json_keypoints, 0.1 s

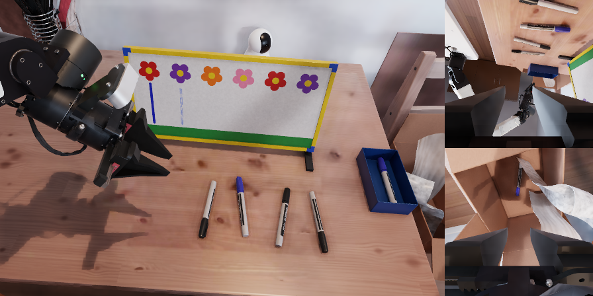R 407 -591 48, 28 -6 -96, 25 97 1, 33. L 282 84 216, -2 -76 -64, 99 7 -12, 33. Camera 2 -11 586, 65 1 -76, 5 -100 3
{"right": {"points": [373.8, -582.8, 162.7, 400.3, -616.2, 47.5, 413.5, -564.9, 47.8]}, "left": {"points": [284.8, 175.8, 293.6, 308.4, 85.8, 213.2, 255.5, 82.2, 219.5]}}

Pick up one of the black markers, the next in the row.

{"right": {"points": [368.0, -550.0, 180.9, 399.0, -584.2, 66.9, 411.9, -532.1, 67.4]}, "left": {"points": [282.6, 180.0, 294.1, 309.5, 90.4, 214.3, 255.8, 85.4, 220.2]}}
